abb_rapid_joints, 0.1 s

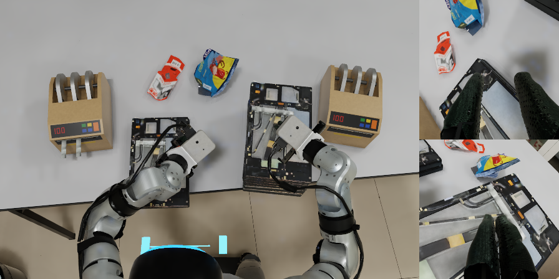R joints -24 -35 -9 -16 -9 46 62, 371 -177 190, 74 47 -48, 66 -64 38, 0. L joints -59 29 -35 -18 -63 91 37, 356 23 138, 74 -24 -63, -61 -62 -49, 28. Camera 13 -7 944, 40 -2 -92, -2 -100 1
T_ROB_R: MoveAbsJ [-24.0,-35.4,-9.5,-16.5,-8.7,45.9,62.2], vmax, fine, tool0;
T_ROB_R: g_MoveTo 0.0;
T_ROB_L: MoveAbsJ [-59.1,29.2,-35.1,-18.2,-63.5,91.2,36.6], vmax, fine, tool0;
T_ROB_L: g_MoveTo 27.7;

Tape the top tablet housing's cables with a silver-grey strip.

T_ROB_R: MoveAbsJ [-27.1,-30.3,0.8,-23.9,-14.5,58.1,56.5], vmax, fine, tool0;
T_ROB_L: MoveAbsJ [-66.2,42.6,-45.3,-17.5,-102.6,91.6,68.3], vmax, fine, tool0;
T_ROB_L: g_MoveTo 29.0;
